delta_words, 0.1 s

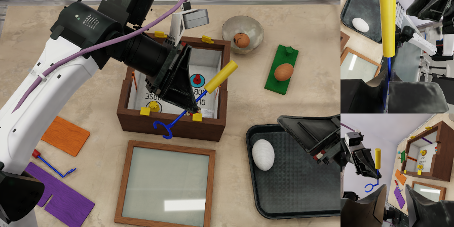R 209 546 220, -54 12 83, 47 87 18, 36. L 38 547 260, 86 46 -23, 22 -73 -64, 5. Camera 855, 0 92 40, 100 0 0

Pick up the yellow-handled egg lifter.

R left 20 down 21 near 21 tipaway 5 ccw 16 tipright 3 open 1 L right 13 down 20 near 13 tipaway 6 cw 9 close 5
